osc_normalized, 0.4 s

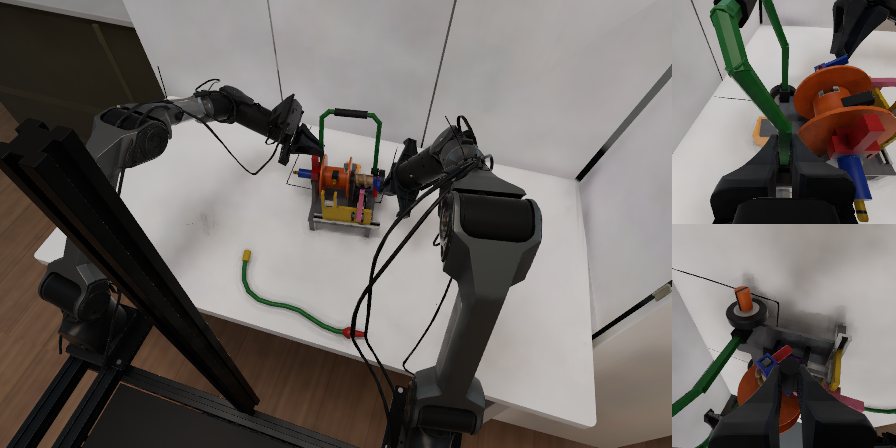R 416 -143 126, 23 46 -86, -94 -14 -32, 15. L 486 38 125, 12 -87 -48, -99 -13 -1, 10. Camera -159 -195 799, 55 16 -82, 29 -96 0

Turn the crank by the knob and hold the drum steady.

[0.206, 0.024, 0.031, 0.002, -0.007, -0.002, 1.00, 0.000, 0.000, 0.000, 0.000, 0.000, 0.000, 1.00]
